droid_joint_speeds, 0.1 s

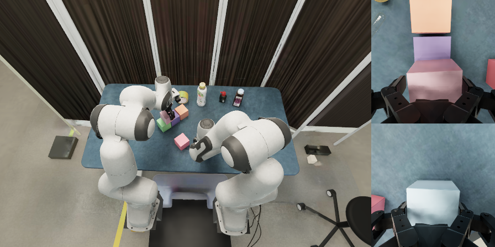R joints 9 0 19 -166 0 166 20, 306 -86 50, 0 0 -100, -61 -79 0, 66. L joints -10 14 -1 -130 1 143 -5, 527 144 113, 0 0 -100, -78 -62 0, 85. Camera -195 -17 1216, 51 3 -86, 4 -100 -2

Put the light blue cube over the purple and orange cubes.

[0.00, -0.08, 0.01, 0.04, 0.10, -0.12, -0.09, 0.70, 0.00, -0.10, 0.00, 0.01, 0.00, -0.11, 0.00, 0.00]
